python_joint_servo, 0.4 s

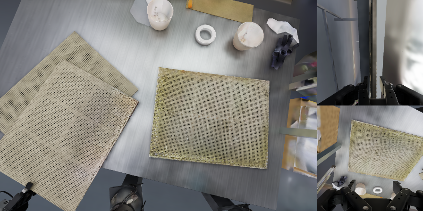R joints 44 -127 110 -95 -71 -41, 372 -228 423, 47 13 -87, -29 96 -2, 88. L joints 173 -37 90 -53 -151 -91, 16 743 12, 95 -31 0, 0 0 100, 31. Camera 435 231 686, 12 -2 -99, 20 -98 4
right.servo_j([0.776, -2.223, 1.924, -1.660, -1.231, -0.717])
right.gripper.move(0.088)
left.servo_j([3.027, -0.651, 1.563, -0.919, -2.644, -1.580])
left.gripper.move(0.031)

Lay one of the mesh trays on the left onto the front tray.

left.servo_j([2.999, -0.668, 1.600, -0.943, -2.671, -1.581])
